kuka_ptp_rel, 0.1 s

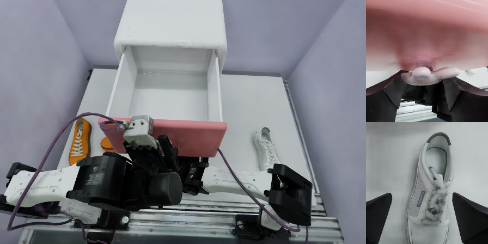R joints 72 97 61 -32 57 60, 225 -18 109, 86 -7 -51, -5 -100 5, 89. L joints -90 78 103 -89 -63 -85, 137 61 374, 88 -20 -42, -4 -93 36, 56. Camera -89 15 894, 52 0 -85, 4 -100 2

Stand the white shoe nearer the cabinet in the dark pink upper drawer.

R: PTP_REL {A1 -0.04, A2 -0.09, A3 -0.09, A4 0.09, A5 -0.07, A6 0.03}
R: GRIP(89.8)
L: PTP_REL {A1 0.00, A2 0.02, A3 -0.15, A4 0.17, A5 0.00, A6 0.00}
L: GRIP(14.7)
